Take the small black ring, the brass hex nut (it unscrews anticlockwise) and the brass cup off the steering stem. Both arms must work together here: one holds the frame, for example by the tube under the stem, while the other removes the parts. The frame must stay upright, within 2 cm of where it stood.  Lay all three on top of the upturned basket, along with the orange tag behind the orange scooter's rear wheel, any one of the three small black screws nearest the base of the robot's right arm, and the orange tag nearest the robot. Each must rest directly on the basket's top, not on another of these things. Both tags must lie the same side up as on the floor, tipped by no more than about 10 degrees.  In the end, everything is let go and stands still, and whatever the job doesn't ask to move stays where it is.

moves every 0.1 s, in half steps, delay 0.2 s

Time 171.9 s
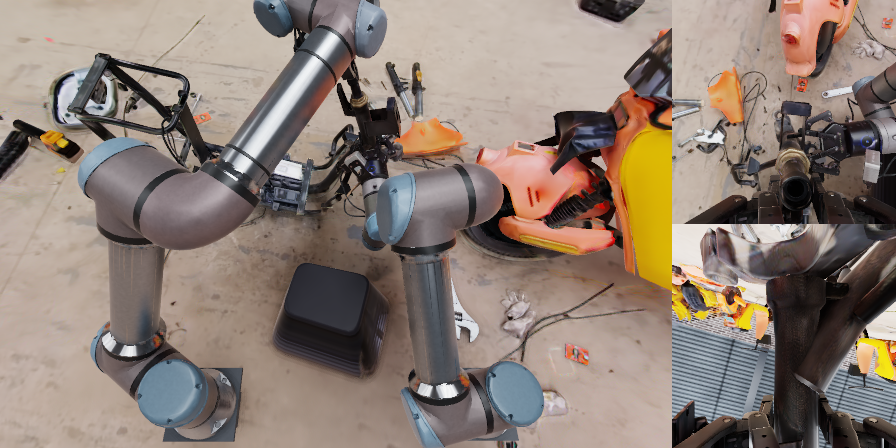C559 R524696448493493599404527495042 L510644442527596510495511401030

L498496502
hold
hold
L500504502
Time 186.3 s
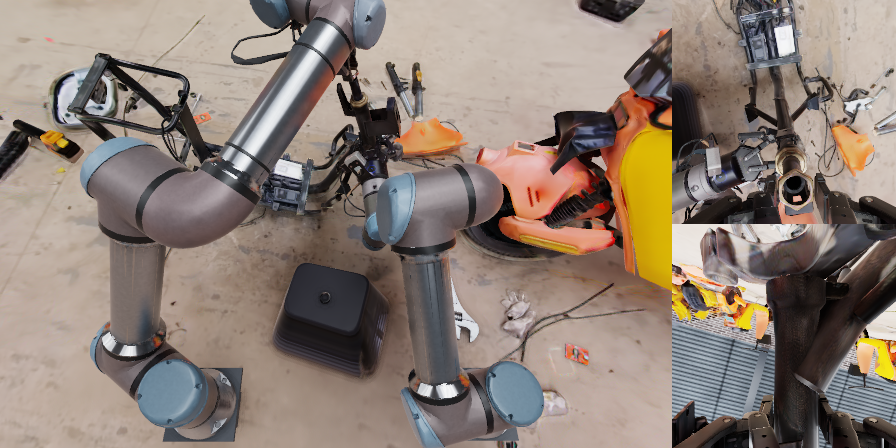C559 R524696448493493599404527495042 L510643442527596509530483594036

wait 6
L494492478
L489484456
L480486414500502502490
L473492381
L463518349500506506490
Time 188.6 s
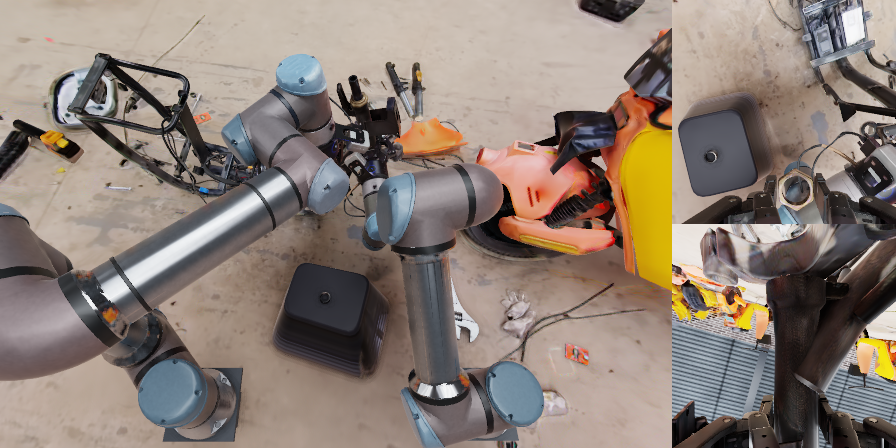C559 R524696448493493599404527495042 L497679378515599503548490587036

L494668324498522516490
L498668326498522516490
L502670326498520516490
L506672336500520514490
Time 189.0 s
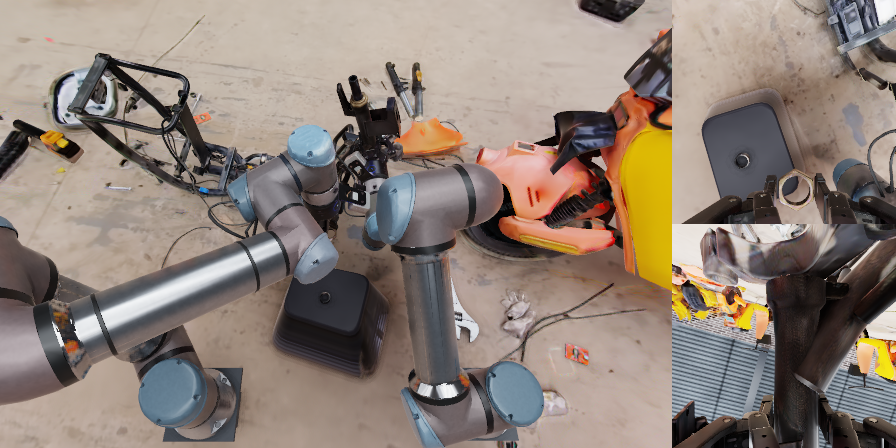C559 R524696448493493599404527495042 L497699356509600501556494583036

L509676344500518514490
L509668370500514512490
L506662396500512510490
L504640430500508508490
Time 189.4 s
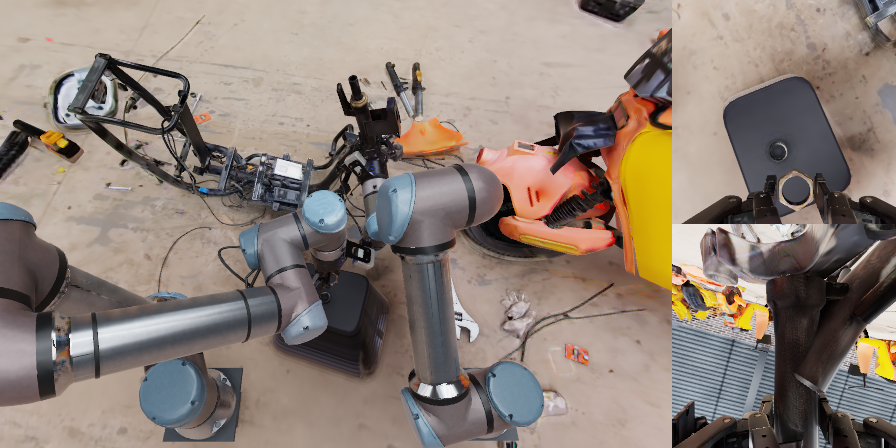C559 R524696448493493599404527495042 L498720337503600500562498578036

L501620456500506504490
L499596476
L496578486
L496554494
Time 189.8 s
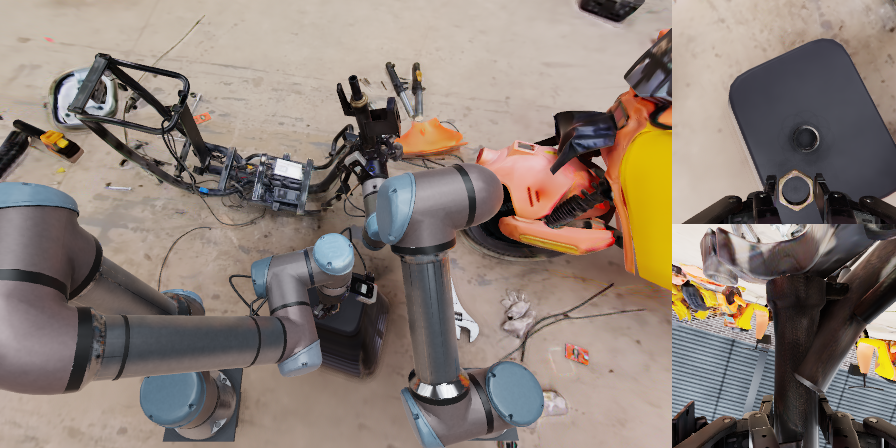C559 R524696448493493599404527495042 L499736329501600500565499576036

L496536496
L496520498
L496512498
L496508500
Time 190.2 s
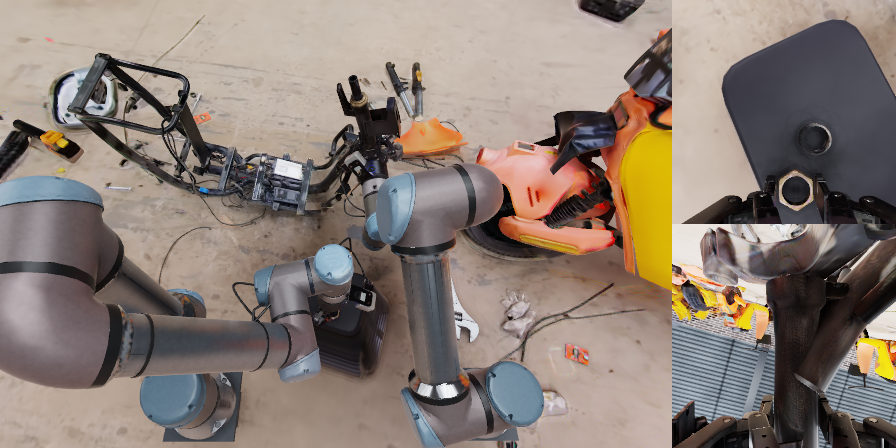C559 R524696448493493599404527495042 L499742328501600500565499576036

L498506500
L498504500
hold
hold
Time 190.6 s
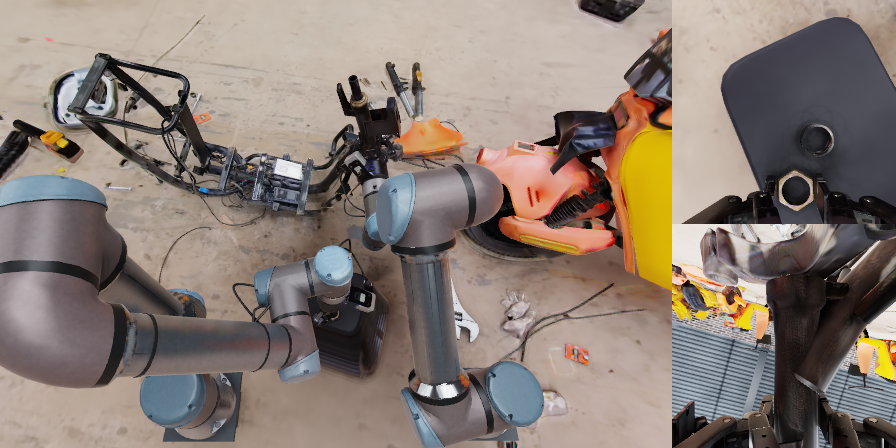C559 R524696448493493599404527495042 L499743328500600500565499576036

hold
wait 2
L500498500500500500514
L500498500500500500512
L500498500500500500512
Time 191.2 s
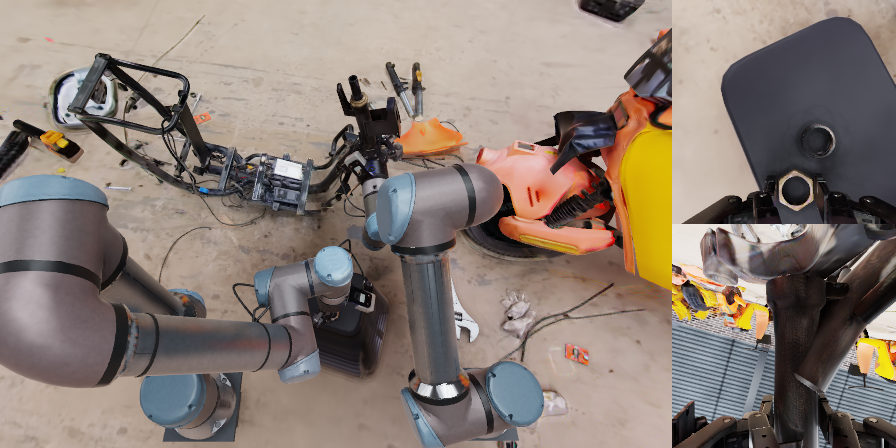C559 R524696448493493599404527495042 L499743328500600500565500576036

L500498500500500500512
L502476500500500500511
L502452500
L500416516500498500500
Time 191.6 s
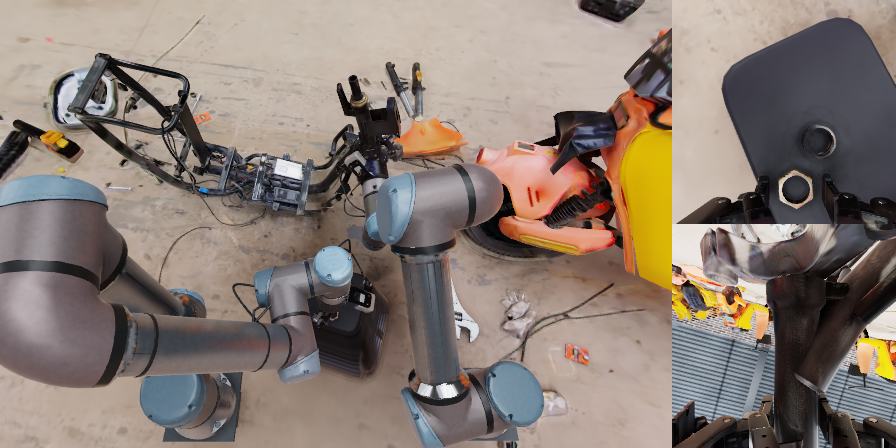C559 R524696448493493599404527495042 L498743328500600500565500576048

L495388530500496498500
L489362564500494496500
L484344594500492494500
L479334620500490492500
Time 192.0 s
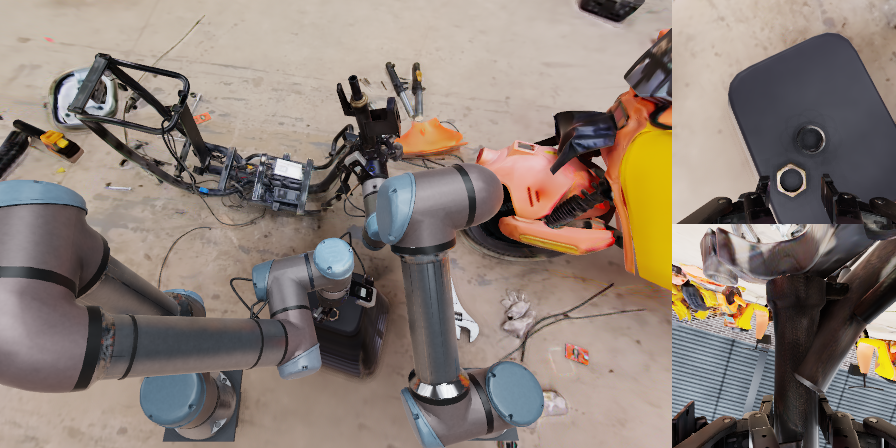C559 R524696448493493599404527495042 L498734329500600500565500576048

L477330638500488490500
L477328648502486488511
L477328652502484488511
L479328654502484488511
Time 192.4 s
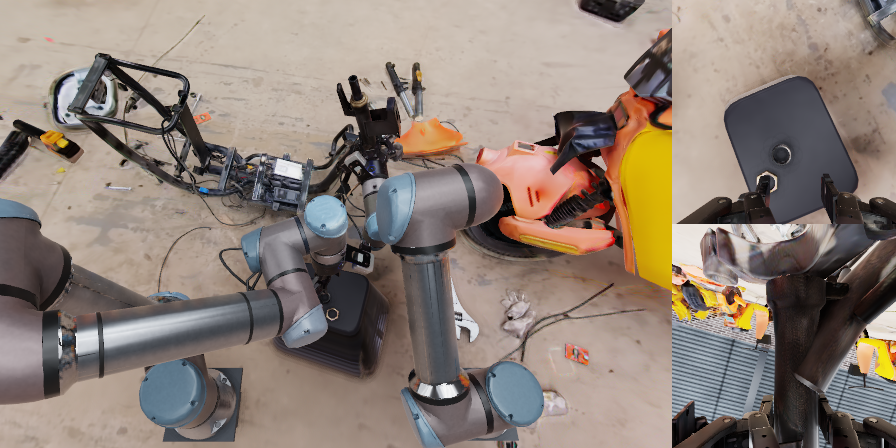C559 R524696448493493599404527495042 L496712345504600501561497579048

L481328656502484488511
L485328656500484488500
L489328656500484488500
L493328656500484488500
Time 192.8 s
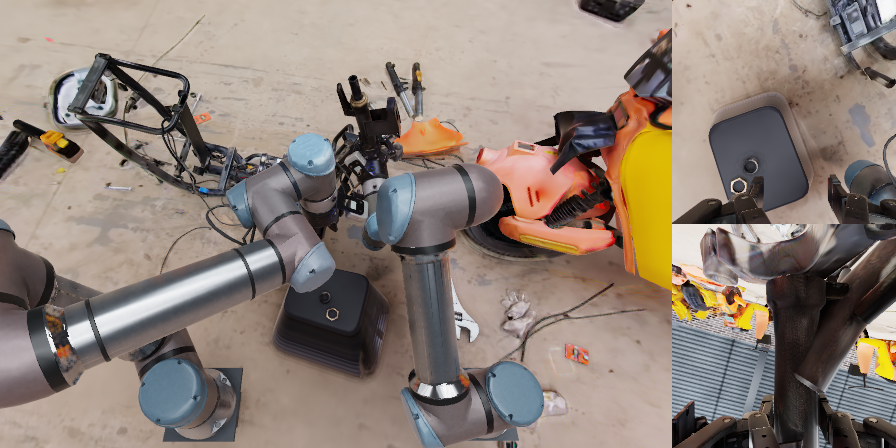C559 R524696448493493599404527495042 L494691363509600502555493583059

L497328656502484488500
L503330658502484488500
L508332660502482486500
L516338664502482486500
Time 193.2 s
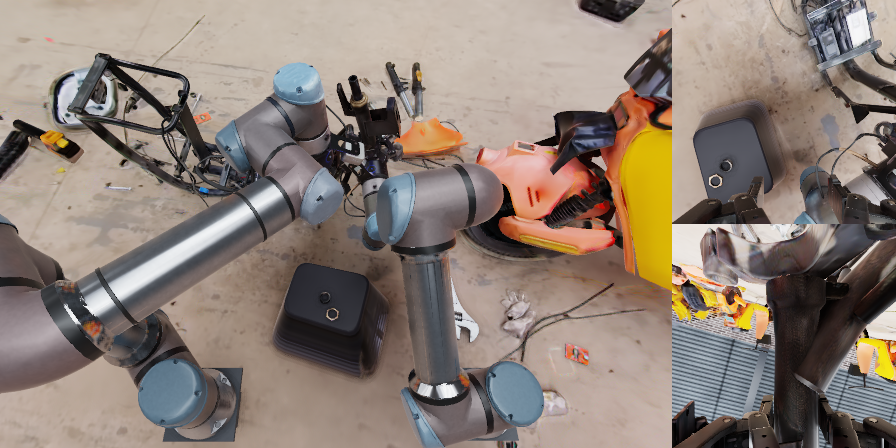C559 R524696448493493599404527495042 L494670382513599503549490587059

L522344669502482486500
L532358677502482486500
L538372683500482486500
L548400683500484488500
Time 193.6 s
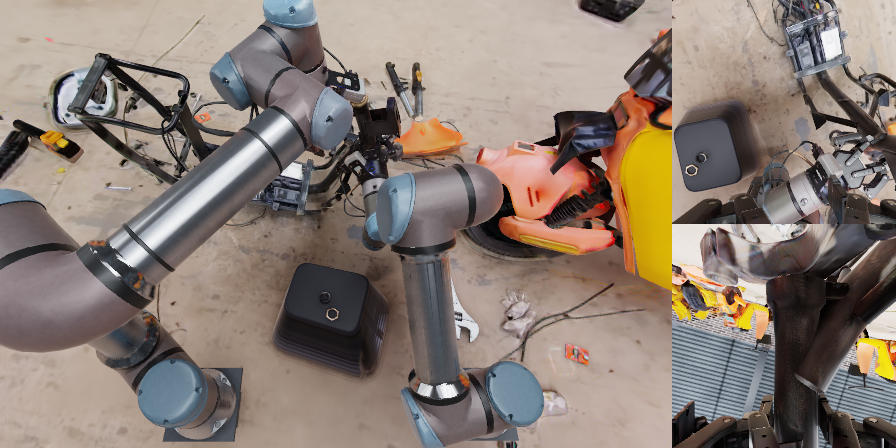C559 R524696448493493599404527495042 L496651402519598506542487590059

L554426681500484488500
L556466665500486490500
L559498651500488490500
L555532625500490492500
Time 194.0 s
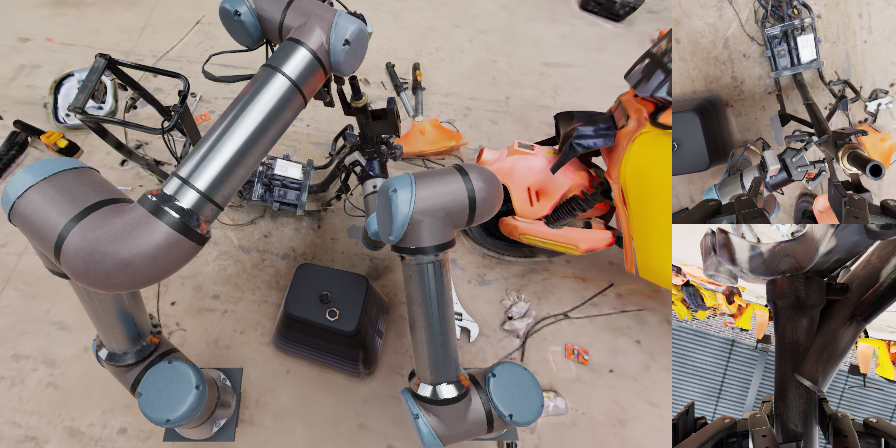C559 R524696448493493599404527495042 L502638424523597508535484592059

L552556601500492494500
L544576571500494496500
L539586549
L535592533
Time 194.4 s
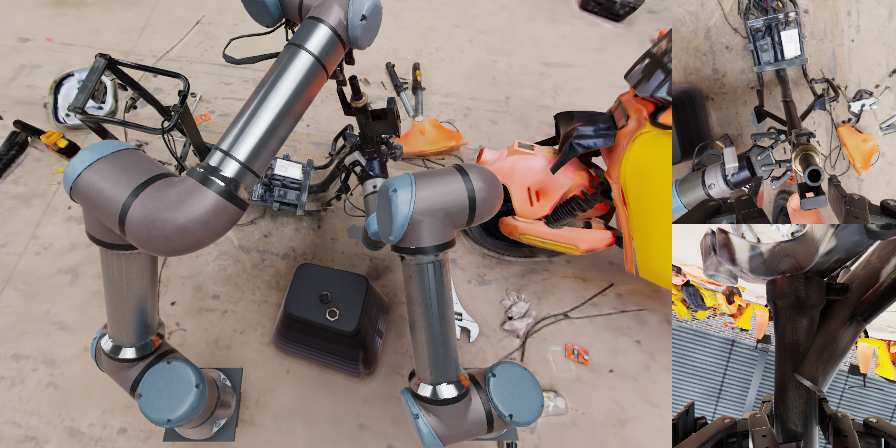C559 R524696448493493599404527495042 L508642438526596509531483594059

L532596521
L530596515
L530596511
L524584509
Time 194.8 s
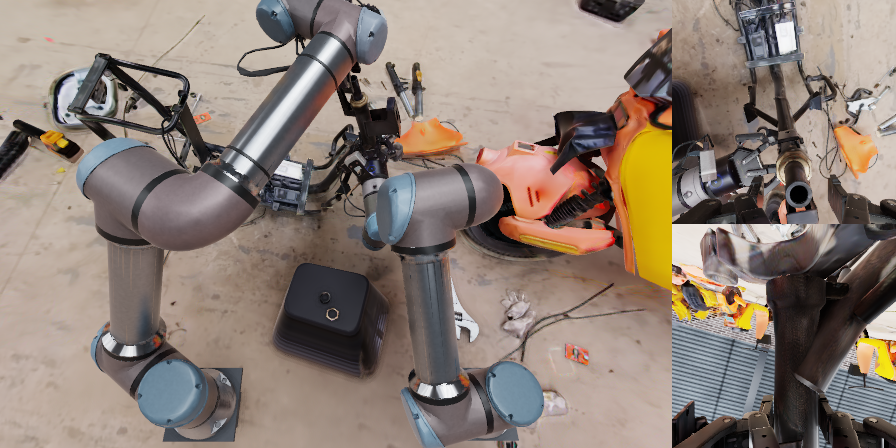C559 R524696448493493599404527495042 L512652442527596509530483594059

L520570506
L514550504
L510532502
L506520502500500500460
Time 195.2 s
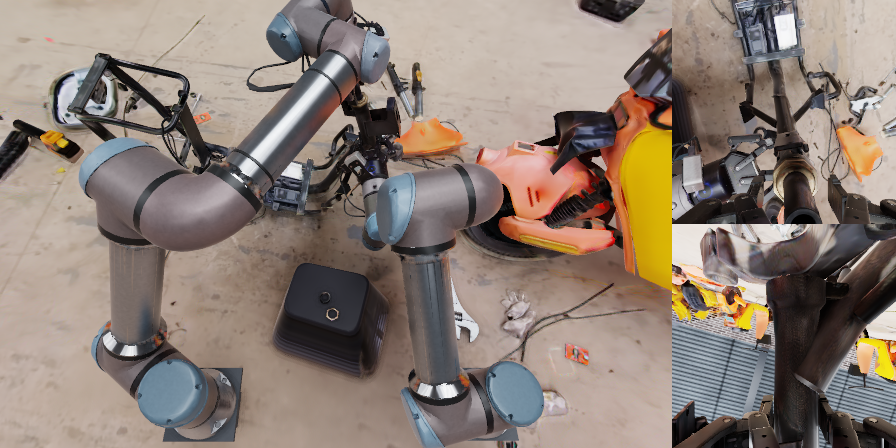C559 R524696448493493599404527495042 L515661443527596509530483594059

L504514502500500500460
L502510502500500500460
L502508502
L498494500500502500460
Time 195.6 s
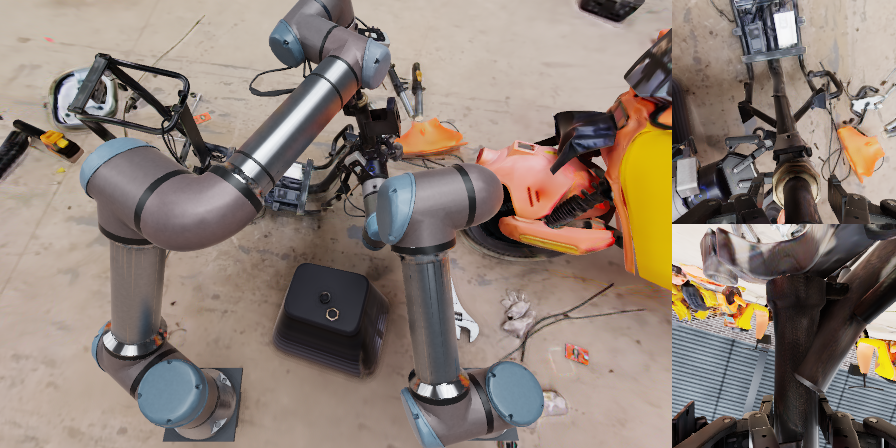C559 R524696448493493599404527495042 L515663443527596509529483594047

L496480500500502500460
L490462498500502500460
L486444496500500500460
L482432496
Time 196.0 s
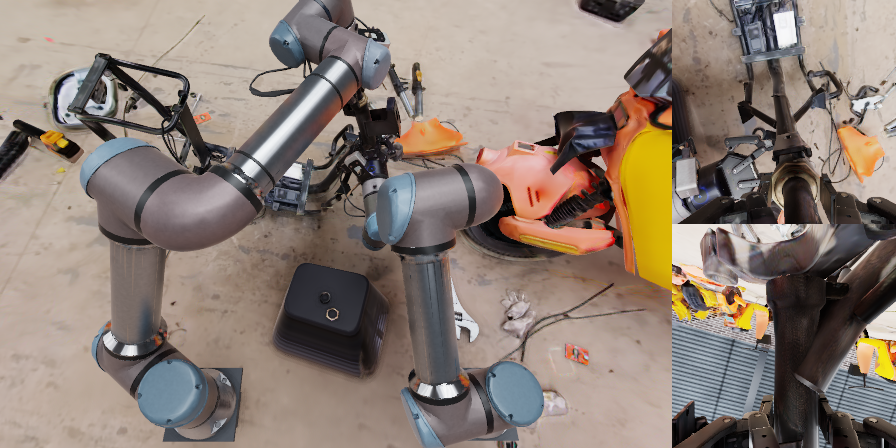C559 R524696448493493599404527495042 L515662443527596509530483594045

L478420494
L478420494
L476418491
L476420491
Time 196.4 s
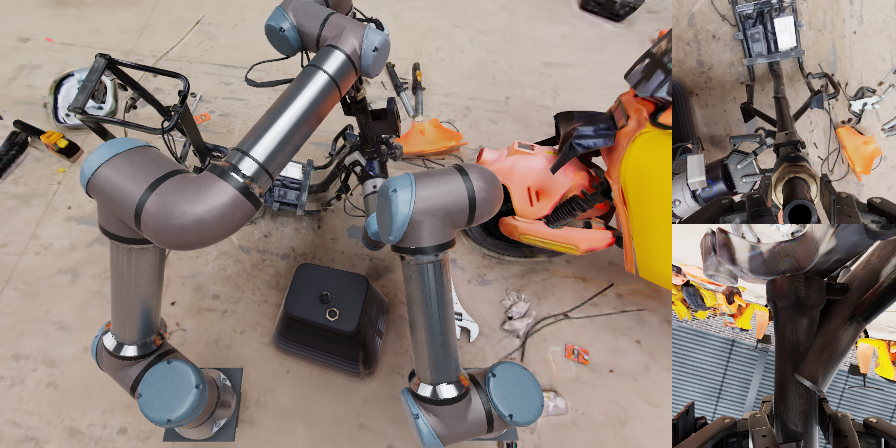C559 R524696448493493599404527495042 L513656443526596509530483594045

L478422492
L484442494
L488462498
L494478498
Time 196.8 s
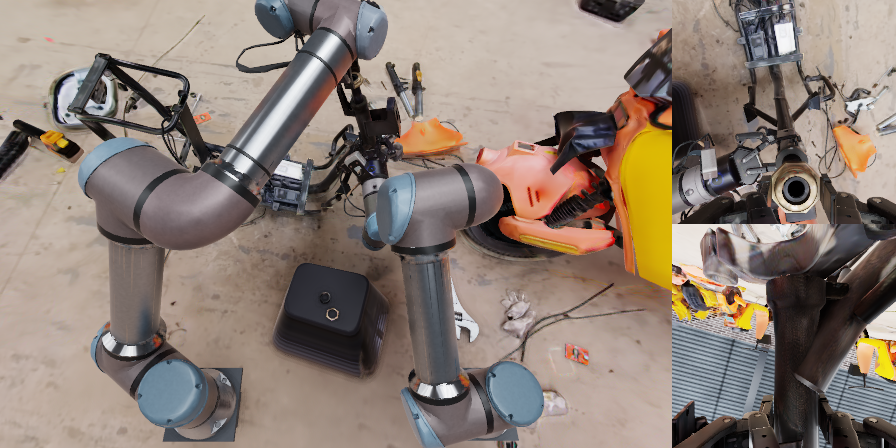C559 R524696448493493599404527495042 L511645442527596509530483594045

L496488500
L498494500
L498496500
hold
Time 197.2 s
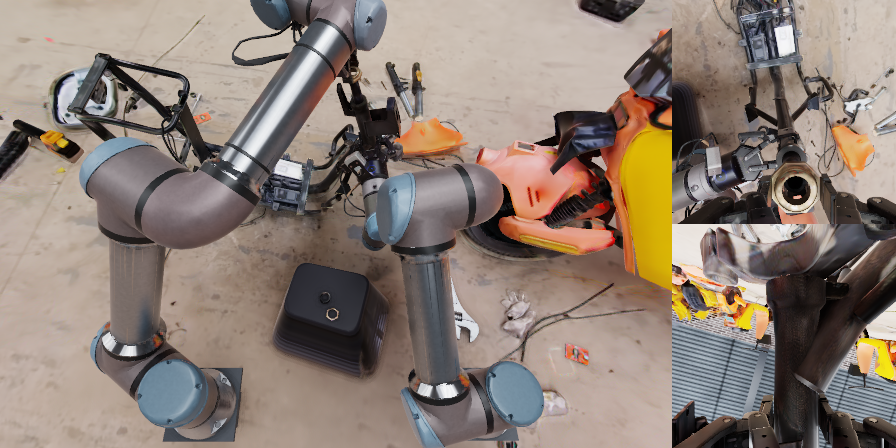C559 R524696448493493599404527495042 L510643441527596509530483594045

hold
hold
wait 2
R498502498500498500527 L492494480
R498502498500498500527 L485486460
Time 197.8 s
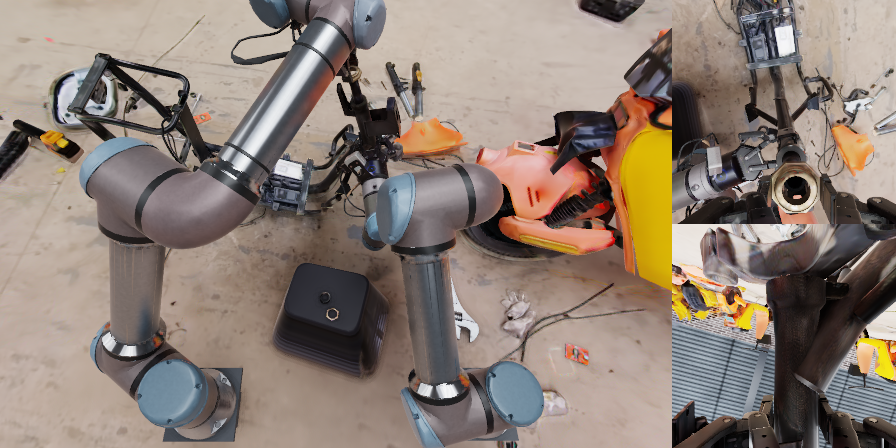C559 R524696448493493599404527495042 L510643441527596509530483594045

R498502498500498500527 L470482417
R498502498498498500527 L459478379500500502490
R500502478498494500527 L449502347
R505502458496490498513 L442524323500502504490
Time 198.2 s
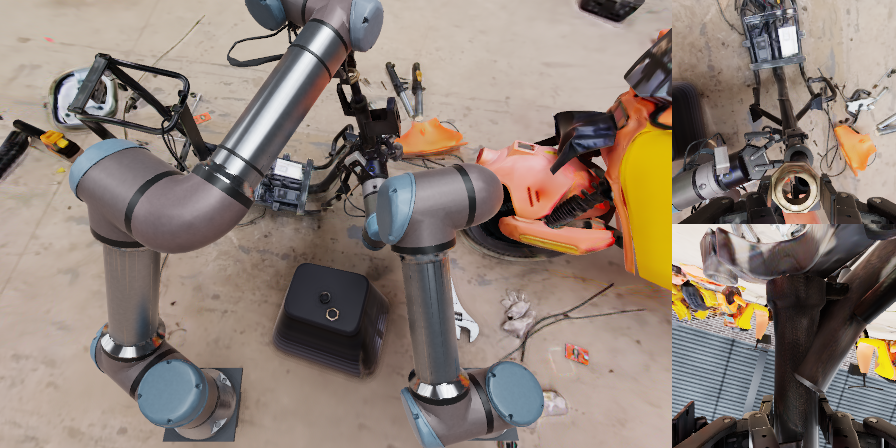C559 R524696448492493599404527494056 L507641435527596509530483594045

R511500434496486498500 L440560313498502506490
R518498414496480498500 L440590307498502508490
R526502399492484506500 L442618311498504508490
R532508389488488512500 L444636317498504510490
